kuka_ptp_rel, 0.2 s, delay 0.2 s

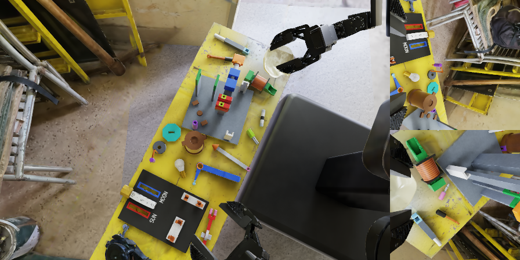R joints 50 -42 3 -147 7 41 13, 257 -202 97, 59 32 -74, 71 -64 28, 51. L joints 56 8 48 -161 28 48 -34, 263 324 250, 78 -24 -58, -28 -96 2, 82. Camera 314 268 913, 9 -18 -98, -90 -44 0

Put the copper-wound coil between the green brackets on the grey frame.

R: PTP_REL {A1 -4.71, A2 -5.70, A3 4.70, A4 -0.40, A5 3.20, A6 2.55, A7 3.31}
R: GRIP(50.4)
